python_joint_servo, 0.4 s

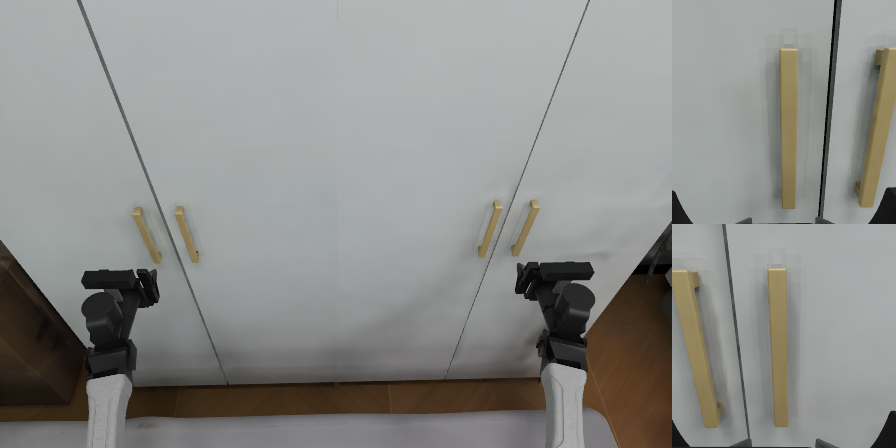R joints -17 81 82 -2 -17 0, 454 -456 370, 100 -1 -3, -1 -100 -1, 50. L joints 11 81 81 -1 12 0, 461 419 369, 100 -1 -2, -1 -100 0, 49. Camera -203 3 1279, 66 -2 -75, -3 -100 0
right.servo_j([-0.299, 1.421, 1.439, -0.043, -0.292, 0.001])
right.gripper.move(0.050)
left.servo_j([0.197, 1.417, 1.420, -0.022, 0.206, -0.002])
left.gripper.move(0.049)

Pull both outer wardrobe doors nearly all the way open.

right.servo_j([-0.234, 1.658, 1.675, -0.039, -0.222, 0.002])
right.gripper.move(0.048)
left.servo_j([0.146, 1.650, 1.650, -0.013, 0.154, -0.003])
left.gripper.move(0.048)
